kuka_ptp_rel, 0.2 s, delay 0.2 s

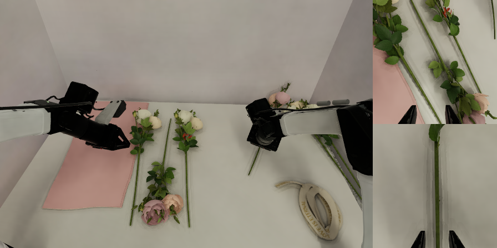R joints 24 120 80 -19 25 44, 479 -265 53, 58 -21 -79, -43 -90 -7, 27. L joints -20 90 63 -28 23 -5, 353 207 155, 35 -55 -76, -45 -81 38, 32. Camera -156 16 691, 75 0 -66, 1 -100 1

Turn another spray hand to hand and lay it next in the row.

R: PTP_REL {A1 -0.06, A2 0.97, A3 -0.06, A4 1.01, A5 0.01, A6 -0.23}
R: GRIP(27.9)
L: GRIP(33.4)
